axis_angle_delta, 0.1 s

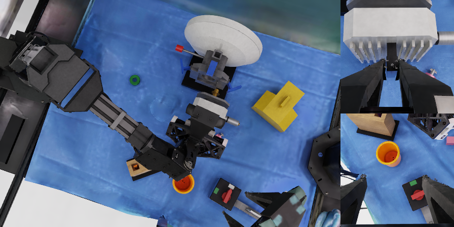R -198 -147 260, 27 64 -72, 81 -56 -19, 58. L -19 -38 86, 69 -13 -72, -13 -99 6, 12. Camera -185 8 911, 19 6 -98, 31 -95 0

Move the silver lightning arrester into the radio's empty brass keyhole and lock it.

right position: -2.2 1.3 0.3; rotation: 0.27 -0.89 -0.36 19.6; gripper: 5.8
left position: 0.4 0.3 -0.9; rotation: 0.37 -0.32 0.87 0.6; gripper: 0.0
